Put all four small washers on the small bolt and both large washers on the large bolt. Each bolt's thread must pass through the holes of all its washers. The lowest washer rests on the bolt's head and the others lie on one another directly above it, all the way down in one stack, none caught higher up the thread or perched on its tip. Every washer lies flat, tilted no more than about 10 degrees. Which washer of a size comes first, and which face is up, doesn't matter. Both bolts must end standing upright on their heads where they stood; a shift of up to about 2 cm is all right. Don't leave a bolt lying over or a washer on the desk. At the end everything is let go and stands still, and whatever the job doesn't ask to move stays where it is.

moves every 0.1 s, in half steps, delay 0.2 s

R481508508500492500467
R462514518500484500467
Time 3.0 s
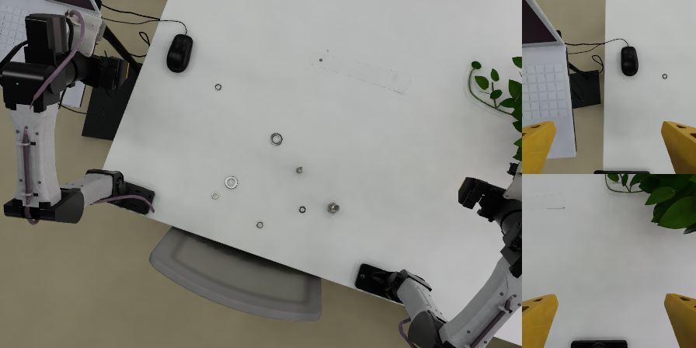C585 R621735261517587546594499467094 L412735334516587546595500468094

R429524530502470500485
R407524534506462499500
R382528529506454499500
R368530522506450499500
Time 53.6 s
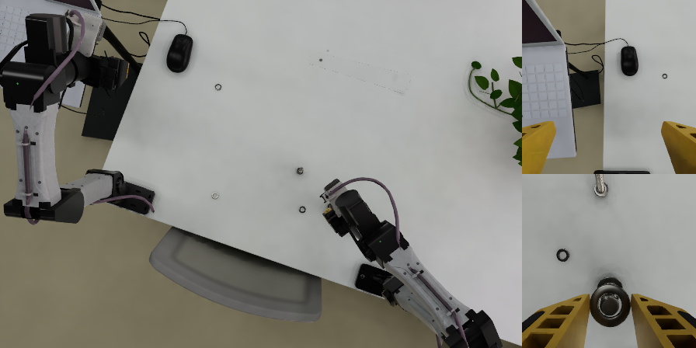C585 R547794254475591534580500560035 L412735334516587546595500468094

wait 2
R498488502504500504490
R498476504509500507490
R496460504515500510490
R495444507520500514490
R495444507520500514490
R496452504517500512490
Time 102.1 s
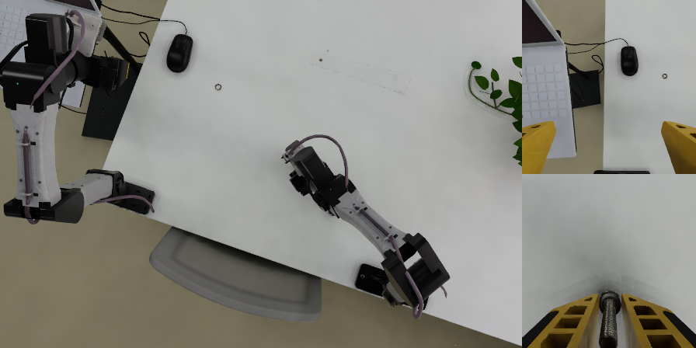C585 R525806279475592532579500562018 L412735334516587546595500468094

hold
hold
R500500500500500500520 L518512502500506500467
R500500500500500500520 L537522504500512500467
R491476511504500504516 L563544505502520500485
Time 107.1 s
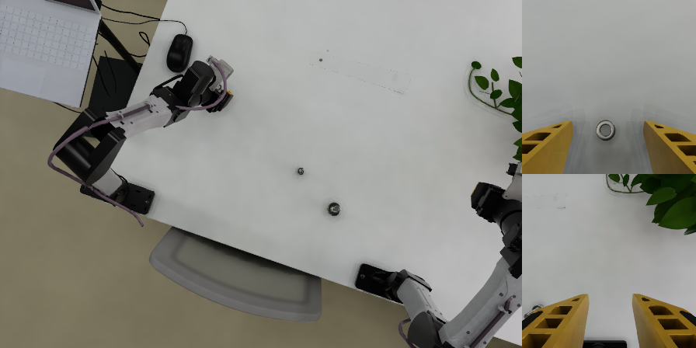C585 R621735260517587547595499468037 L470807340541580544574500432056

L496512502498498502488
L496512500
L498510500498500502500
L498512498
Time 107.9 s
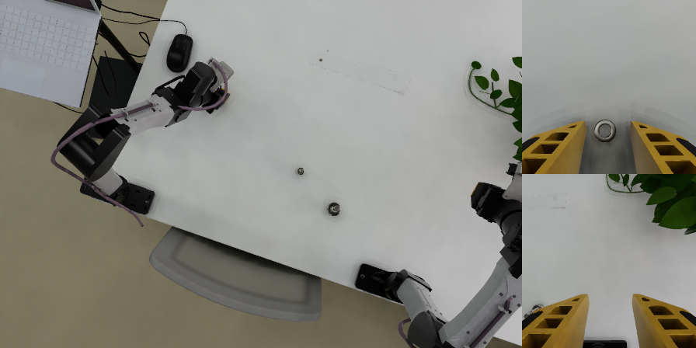C585 R621735260517587546595499468037 L469811339539582542574500432038

L496514496
L496518496496500504500
L500500500500500500500
hold
hold
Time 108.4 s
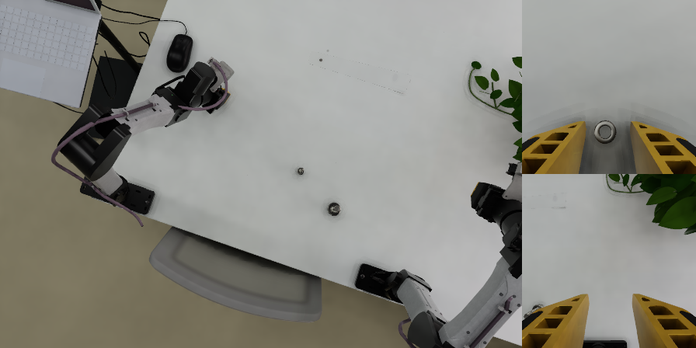C585 R621735260517587546595499468037 L470811340539581543574500432038

hold
L500502500500500500462
L500500500500500500462
L500502498498500500484
L500502498498500500484
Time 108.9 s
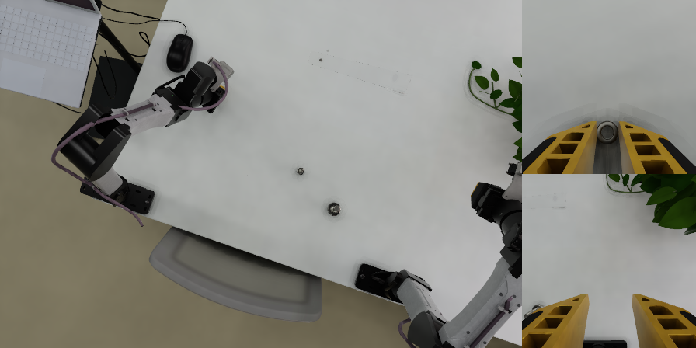C585 R621735260517587546595499468037 L469811340539581543574500433018

L500502498500500500484
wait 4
L509476511504500496490
L518450522511500491490
L520430522509500491490
L520410522509500491490
L532376513509504491490
L545348507511508489490
L569338485509516489490
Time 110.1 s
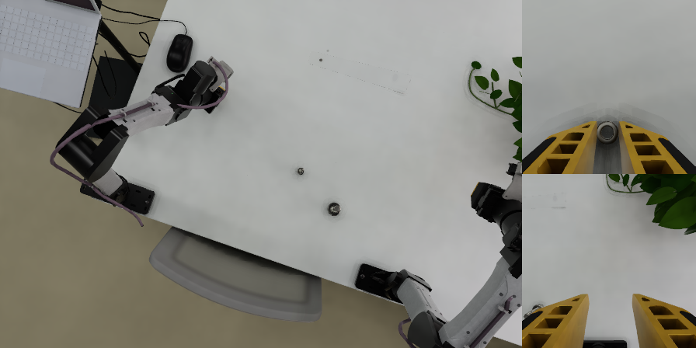C585 R621735260517587546595499468037 L468807339536584540574500433018

L588342460507526491490
L602368435505532493490
L606388422503536494490
L609412412502538496490
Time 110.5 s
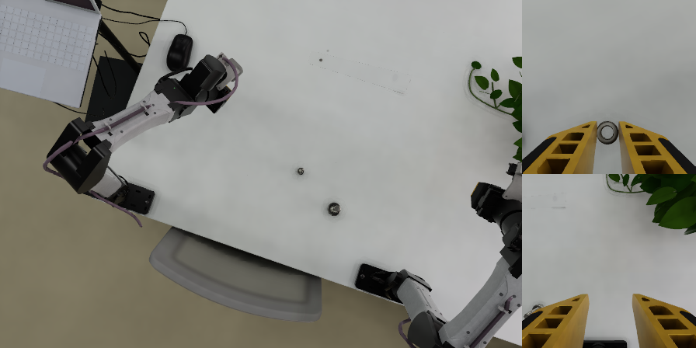C585 R621735260517587546595499468037 L478790331538586533566500425018

L611428410500538498490
L610454406498538502490
L608470404497536506490
L608474402497536506490
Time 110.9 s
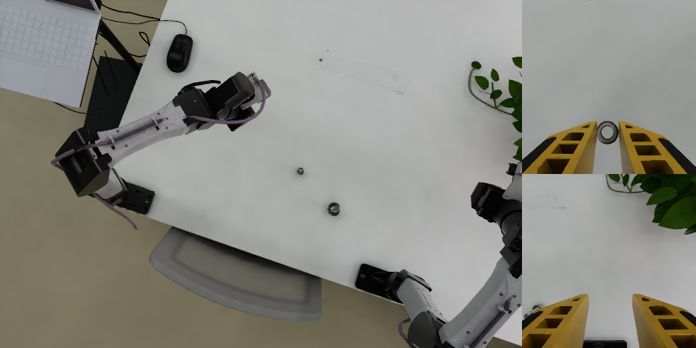C585 R621735260517587546595499468037 L495781314541589522548500412018

L610474402496534504490
L608476404498532502490
L607480406498532502490
L592486420500526500490
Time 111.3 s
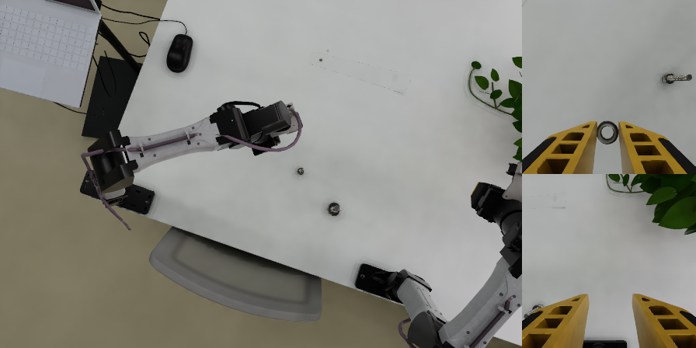C585 R621735260517587546595499468037 L511782296536593511529500404018

L581490431500522498490
L563494449500516496490
L554496460500514496490
L536500476500510496490
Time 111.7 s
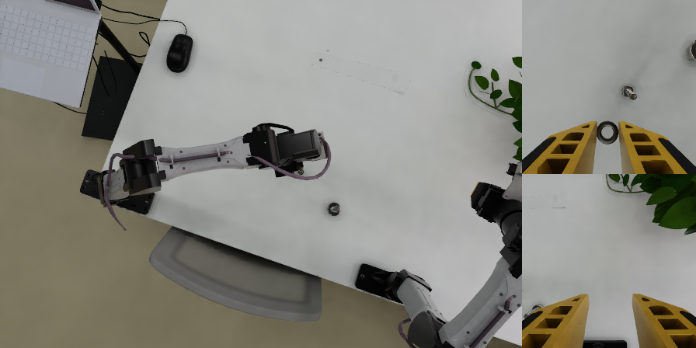C585 R621735260517587546595499468037 L523785284533594506517500401018

L527502487501506494490
L519504494501504494490
L513512495501504494490
L507526489
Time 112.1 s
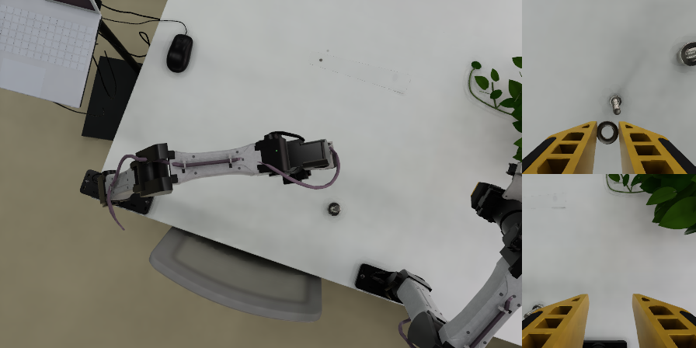C585 R621735260517587546595499468037 L527787281534594505515500401018

L502532484500506500490
L504522481500506500490
L504514481500506500490
L506506485
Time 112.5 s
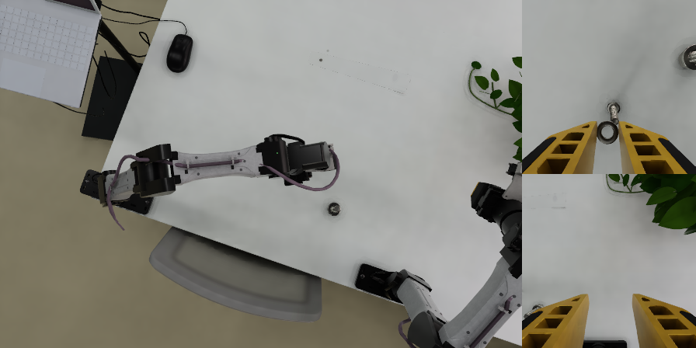C585 R621735260517587546595499468037 L527792280534594504514500401018

L505504491
L506502495
L504502496
L504502496
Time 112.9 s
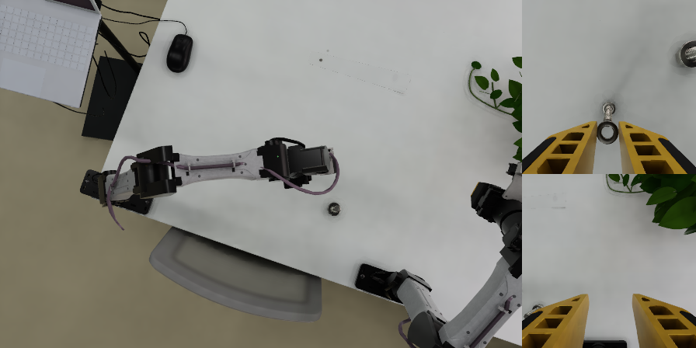C585 R621735260517587546595499468037 L527792279534594504513500401018

L504502496
L504500496
L504500496
hold
hold
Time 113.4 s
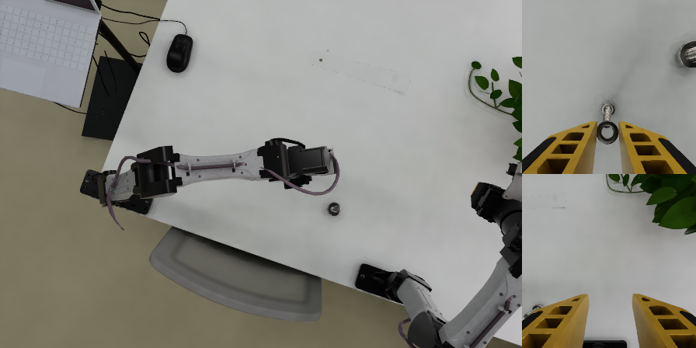C585 R621735260517587546595499468037 L528793278534594504512500401018

L502496500
L502496502
L502496502
L502496502
L502496502
L502496502
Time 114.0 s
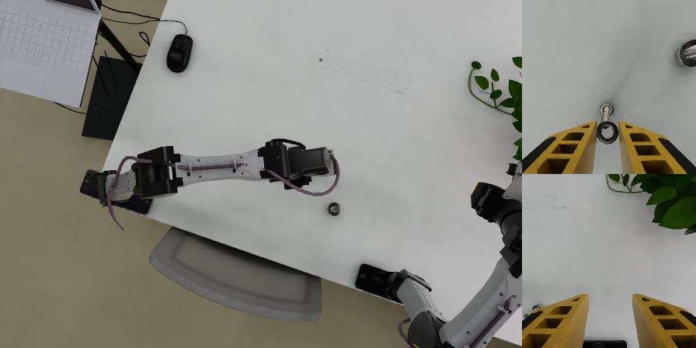C585 R621735260517587546595499468037 L528793278534594504512499401018

L502496502
L502496502
L502496502
L502496500
L502496500
L502496500
L502496500
L502496500
L502496500
L503496512
L505496524500496498490
L506498515
L505502510
L503504506500500500490
L502504502
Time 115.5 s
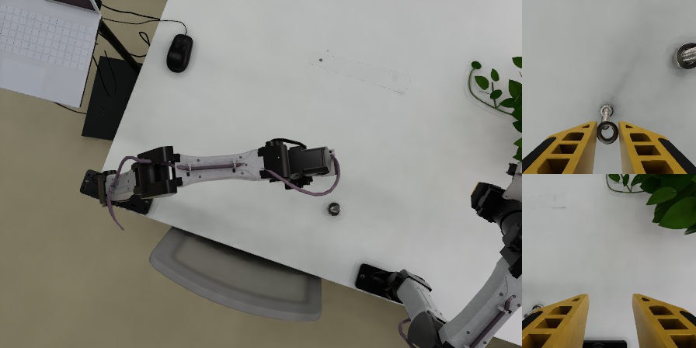C585 R621735260517587546595499468037 L529792278535594503511499401018

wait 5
L499502512500498502490
L499502524500496502490
L498500518
L494500515
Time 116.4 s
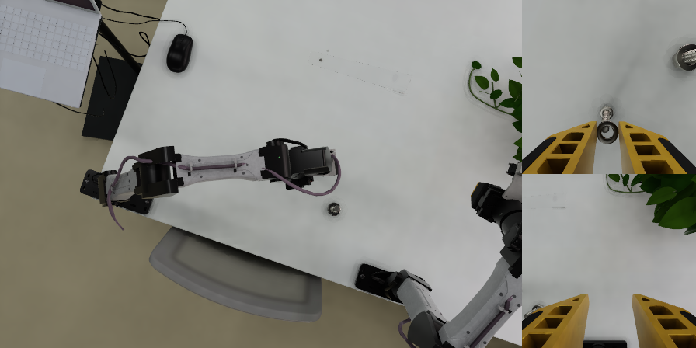C585 R621735260517587546595499468037 L529792278536593503511499401018

L495500507
L494500501500500502490
L494500501
L494500501
L494500501
L494500501
L494500501
L494500501
L494500501
L496500502
hold
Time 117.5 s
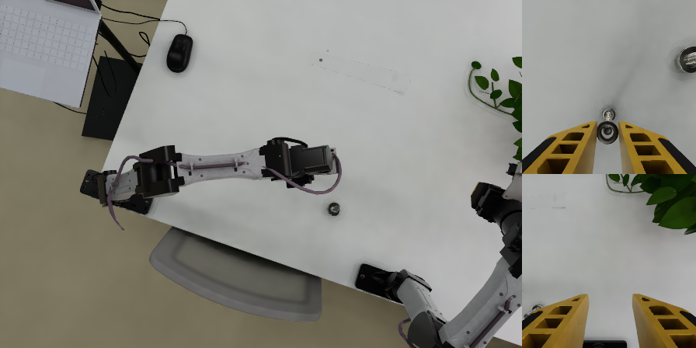C585 R621735260517587546595499468037 L529793279535594504512499401018

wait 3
L498498500
L498500498
L498504498
L498508498
L494512497
L490516497498500502490
L483520496
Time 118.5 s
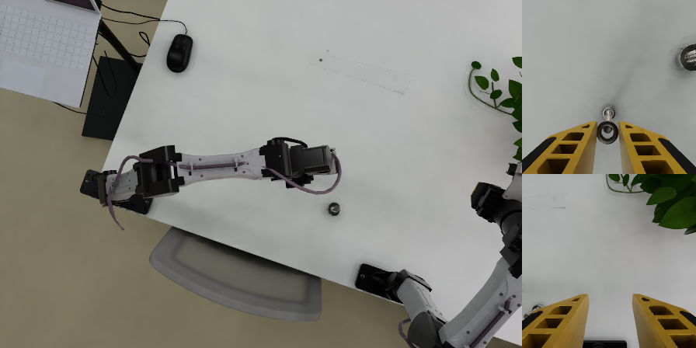C585 R621735260517587546595499468037 L529793279535593504511499401018

L485516496498500504490
L488512497
L492506497
L492506497
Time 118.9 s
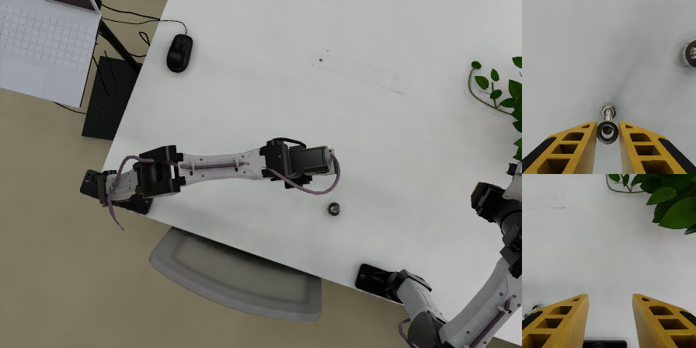C585 R621735260517587546595499468037 L528795279534594503511499401018

L492506497
L492506497
L494502497
L496504496
L498506498498500502490
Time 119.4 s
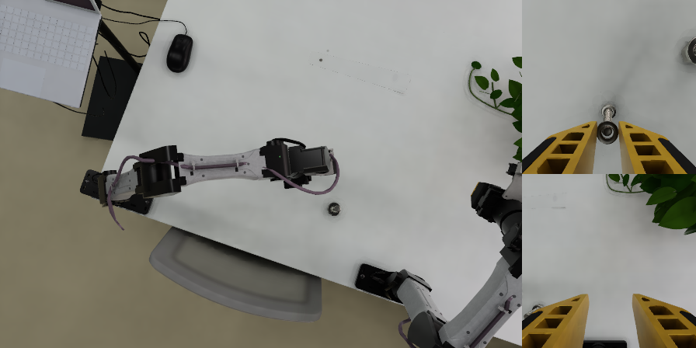C585 R621735260517587546595499468037 L527796278532595503511499401018

L494510497
L494512497
L494512499
L494512499
L496510498
L496510498
L498508498
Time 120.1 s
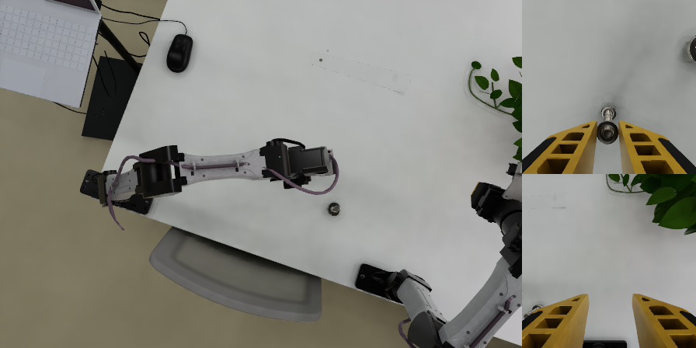C585 R621735260517587546595499468037 L527797278533594503511499401018

L496508498
L498508498
L498506500
L498506500
L500504500
L498504500
L500504500
L500504500
L500504500
L500504500
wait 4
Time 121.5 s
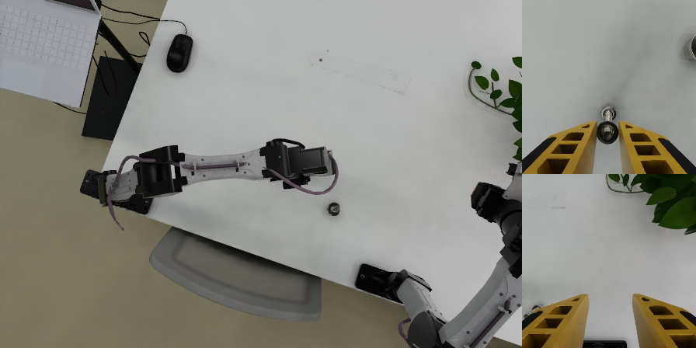C585 R621735260517587546595499468037 L527798278532595502511499401018

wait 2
L500498500500500496490
L502504500
L500510500
L502510500499500494490
L502508502
L500506502
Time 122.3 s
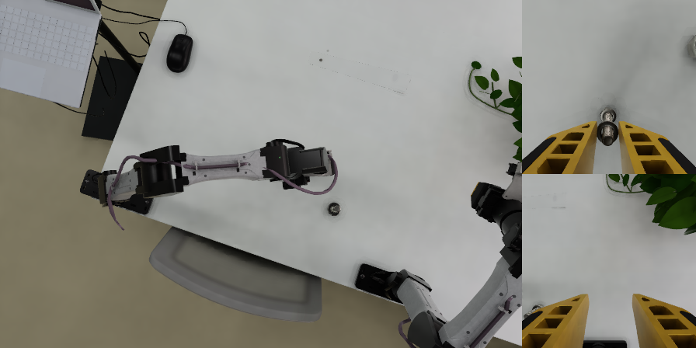C585 R621735260517587546595499468037 L527800278533594502511498401018

L502504502
L502508504501500494490
L500510504
L498510504
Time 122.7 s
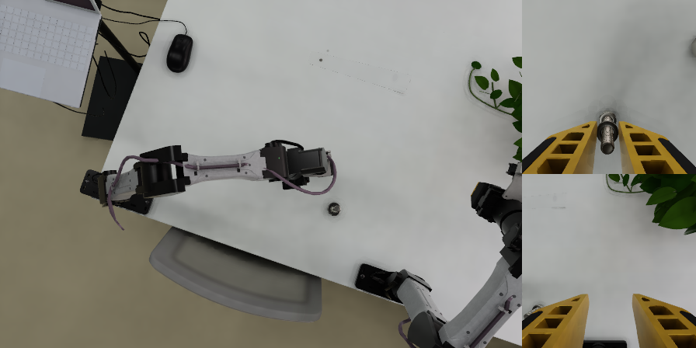C585 R621735260517587546595499468037 L527802278534594502511498401018

L502508504501500494490
L502506504501498494490
hold
L500496504
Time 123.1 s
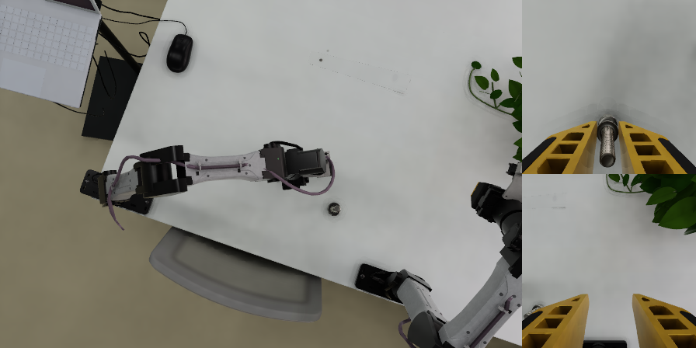C585 R621735260517587546595499468037 L527805278535594502511498401018

L502492504
L502492504
L500492504
L500490504
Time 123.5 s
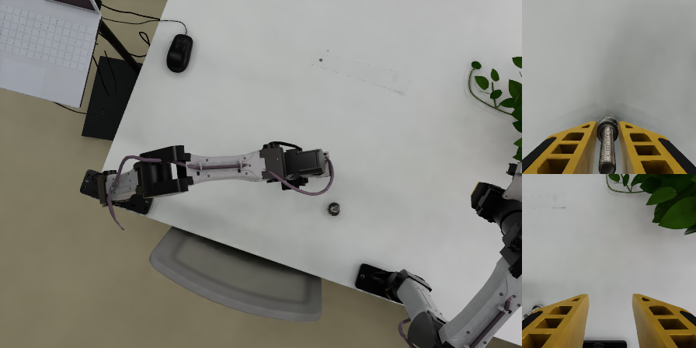C585 R621735260517587546595499468037 L527806278535594502511498401018

L500488504
L502488504
L502488504
L502488504
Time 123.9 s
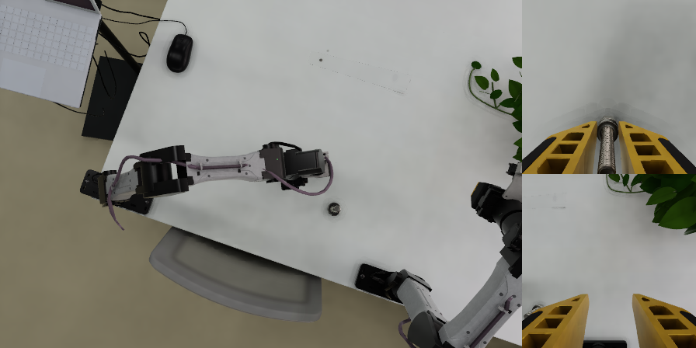C585 R621735260517587546595499468037 L527806278535594502511498401018

L502488502
L502488502
L502488502
L502488502
L502492502
L500496500
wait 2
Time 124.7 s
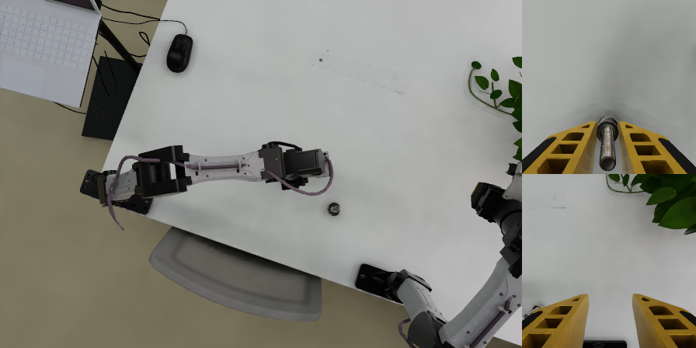C585 R621735260517587546595499468037 L527805278536593502511498401018

L500500500500500500521
L500500500500500500521
L500500500500500500516
hold
hold
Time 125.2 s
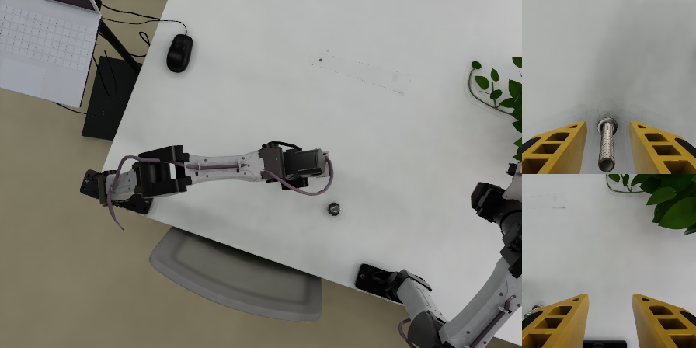C585 R621735260517587546595499468037 L527805278536593502511498401037

hold
L512472503501500492500
L525444503502500484500
L523426504500502486500
L518418502501502490500
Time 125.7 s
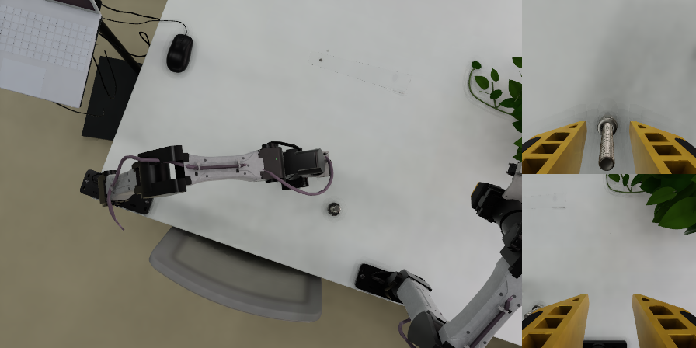C585 R621735260517587546595499468037 L528803278538592502511498401037

L514398502502500496500
L512380503502502498500
L496368498502502496523
L477370496502502496523
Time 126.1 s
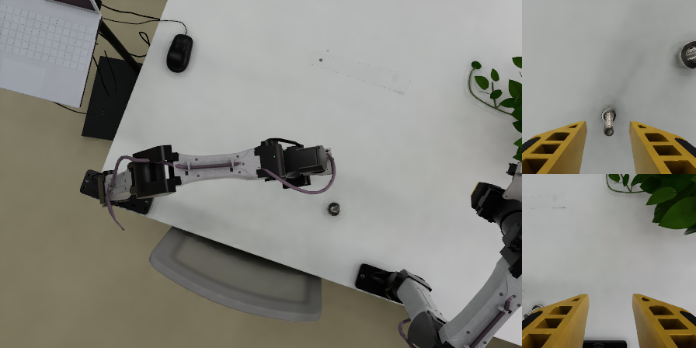C585 R621735260517587546595499468037 L527790278537593502512498401037

L451412493500502498511
L443448494
L439488493500502500500
L445516494501502506500
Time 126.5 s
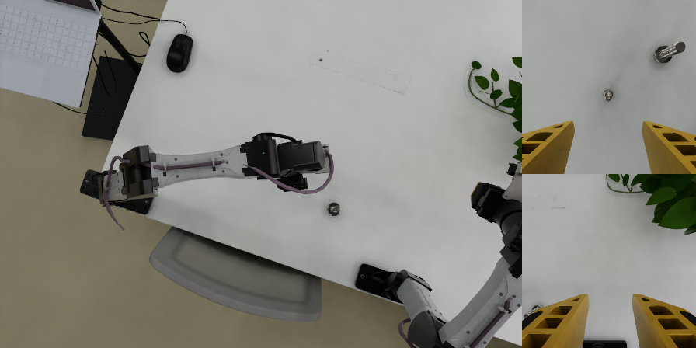C585 R621735260517587546595499468037 L521772277539592503512498401060

L467530495501502508500
L482532498501502506500
L494522499
L496512498
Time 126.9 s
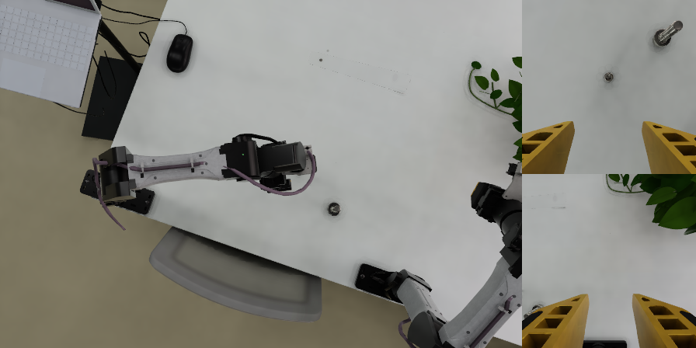C585 R621735260517587546595499468037 L513774277538593503512498401060

L498504498
hold
L500504498
L502506498
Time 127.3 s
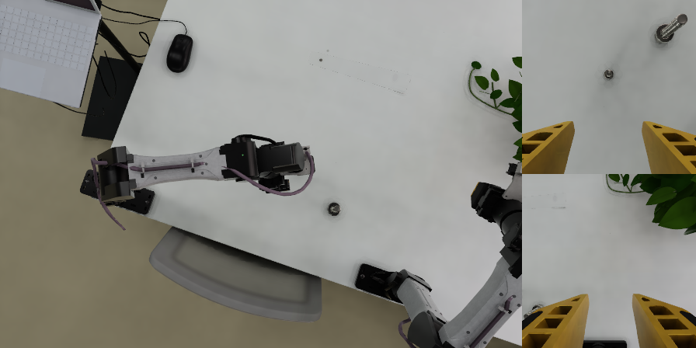C585 R621735260517587546595499468037 L513775277538593503512498401060

L502506498
L502506498
L502506498
L502506498
L502506498
L502506498
L502504498
L500506498
L502506498
L500504500
L500504500
L502504500
L502504500
L502504500
L502504500
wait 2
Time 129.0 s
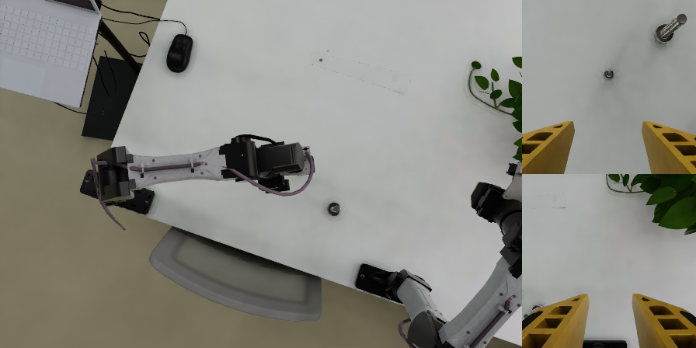C585 R621735260517587546595499468037 L513775277537593503511498401060

hold
hold
hold
hold
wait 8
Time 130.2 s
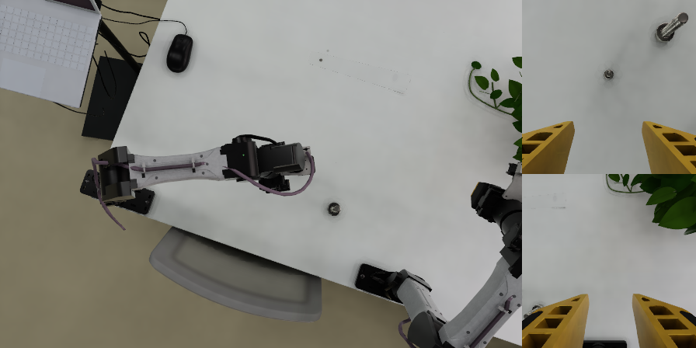C585 R621735260517587546595499468037 L513776277537593503511498401060

hold
hold
hold
hold
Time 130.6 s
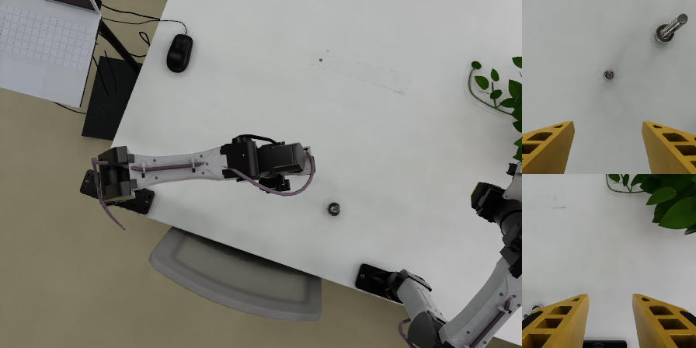C585 R621735260517587546595499468037 L513776277537593503511498401060

done
